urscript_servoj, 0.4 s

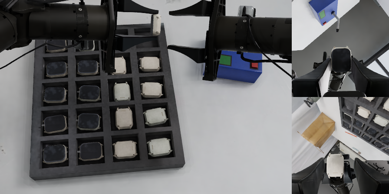R joints -11 92 -57 79 55 28, 348 -83 231, 34 85 -40, -80 4 -59, 52. L joints -14 103 -68 -91 53 -24, 349 -30 245, 20 -94 -28, 78 -3 63, 37. Camera -10 0 724, 41 -5 -91, -1 -100 5
servoj([-0.1883, 1.6124, -0.9868, 1.3852, 0.9664, 0.4924]) # right
rq_move(121) # right
servoj([-0.2460, 1.7985, -1.1826, -1.5936, 0.9279, -0.4119]) # left
rq_move(160) # left

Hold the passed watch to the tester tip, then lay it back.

servoj([-0.1906, 1.6057, -0.9894, 1.3996, 0.9979, 0.4825]) # right
servoj([-0.2541, 1.8120, -1.1835, -1.5957, 0.9364, -0.4076]) # left
rq_move(187) # left
